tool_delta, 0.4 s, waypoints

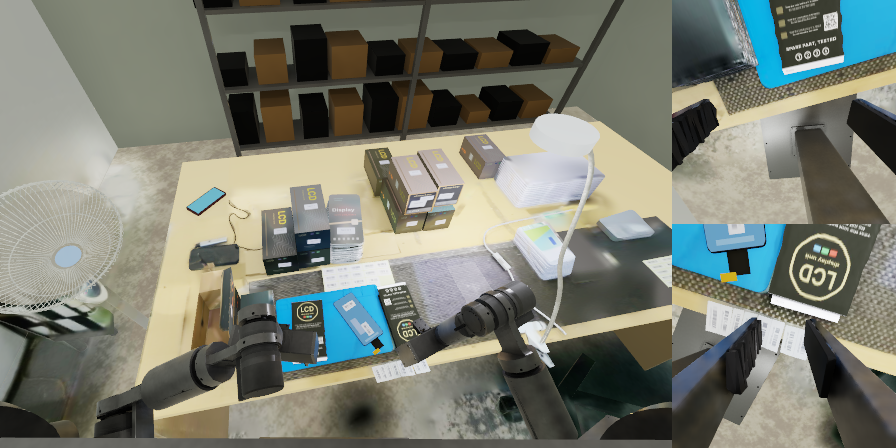R 206 803 313, -13 97 21, 89 2 45, 31. L -116 760 271, 2 99 14, 100 -1 -9, 96. Base. Camera 891, 0 74 68, 100 0 0

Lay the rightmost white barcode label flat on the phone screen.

R465517486497504503498 L500500500500500500501 B500500499
